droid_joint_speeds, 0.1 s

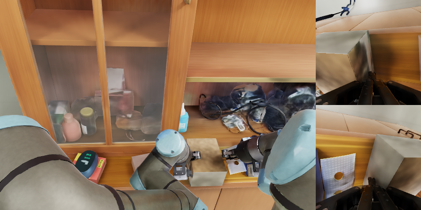R joints 60 -67 119 -160 -57 -30, 631 -345 62, 48 35 -80, -18 94 30, 0. L joints 38 -50 94 -169 -80 -42, 630 -199 58, 48 -33 -81, 17 95 -28, 0. Camera 4 1 816, 78 -10 -62, -8 -100 6

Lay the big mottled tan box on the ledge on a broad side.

[0.01, 0.00, 0.01, -0.01, 0.00, 0.01, 1.00, -0.01, 0.00, -0.01, 0.01, 0.00, 0.00, 0.99]
